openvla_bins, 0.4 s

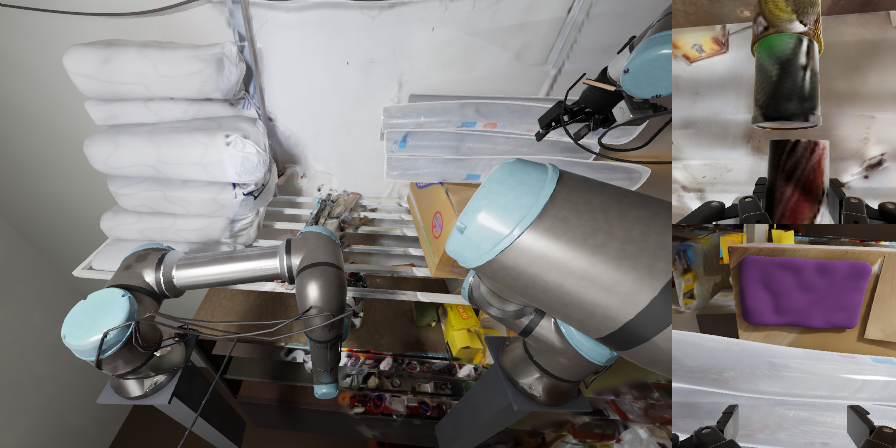R 539 -210 635, 2 36 93, -100 0 3, 87. L 70 195 1073, 22 -47 86, -98 -14 17, 51. Camera 1236, -1 -76 -65

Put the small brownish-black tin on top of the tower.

128 128 128 128 128 128 254 128 128 128 128 128 128 32
